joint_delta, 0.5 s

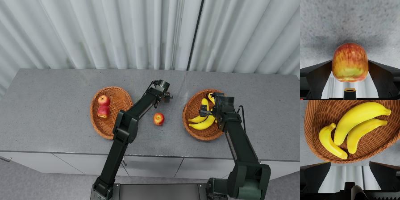R joints -7 81 57 -27 0 0, 376 -290 153, 63 -7 -77, 11 99 0, 83. L joints -30 142 118 -36 -16 -21, 538 -6 38, 55 -2 -83, 7 100 2, 66. Camera -93 22 976, 55 2 -84, 0 -100 -2

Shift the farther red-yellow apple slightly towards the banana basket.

R500500500500500500501 L501513505518508507518
